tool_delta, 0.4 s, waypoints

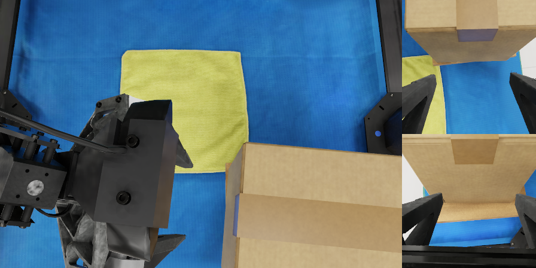R 413 399 -27, -78 61 13, 12 -6 99, 66. L -21 360 20, 66 75 -9, -10 -3 -99, 67. Camera 625, 0 97 23, 100 0 0

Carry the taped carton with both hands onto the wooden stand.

R500500495503499500501 L492507510499496500500
